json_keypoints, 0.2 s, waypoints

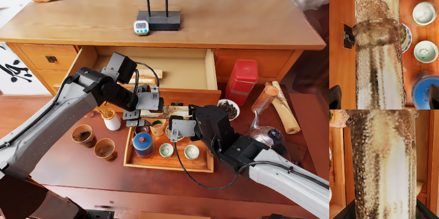R 337 -56 198, 81 33 -48, 51 1 86, 48. L 333 87 206, 21 -50 -84, -97 2 -26, 88. Camera 13 -1 698, 56 6 -83, 6 -100 -3
{"right": {"points": [239.2, -95.1, 256.0, 319.1, -56.1, 168.4, 354.0, -55.4, 227.3]}, "left": {"points": [307.8, 146.2, 306.7, 281.1, 87.7, 191.8, 385.7, 85.6, 219.5]}}

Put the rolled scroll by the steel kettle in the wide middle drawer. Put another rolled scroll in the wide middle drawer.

{"right": {"points": [239.2, -95.1, 255.9, 321.7, -56.2, 172.7, 351.3, -55.5, 222.6]}, "left": {"points": [313.4, 144.5, 297.6, 293.0, 89.4, 182.9, 384.0, 87.6, 206.0]}}
